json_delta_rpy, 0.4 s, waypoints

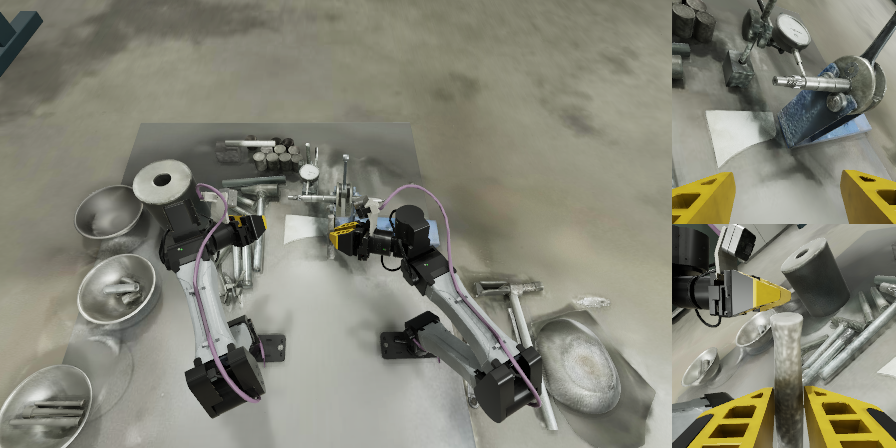R 197 -6 278, 30 94 -18, 79 -35 -51, 16. L 255 194 252, 67 -60 -44, -34 -77 53, 56. Camera -193 20 969, 52 -3 -85, -3 -100 2

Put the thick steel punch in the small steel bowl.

{"right": {"position": {"x": -1.9, "y": 3.7, "z": -1.8}, "rotation": {"roll": 0.4, "pitch": -1.4, "yaw": 1.6}, "grip": 0.00}, "left": {"position": {"x": -76.3, "y": -108.7, "z": 3.0}, "rotation": {"roll": -5.4, "pitch": -15.1, "yaw": -28.3}, "grip": 0.65}}
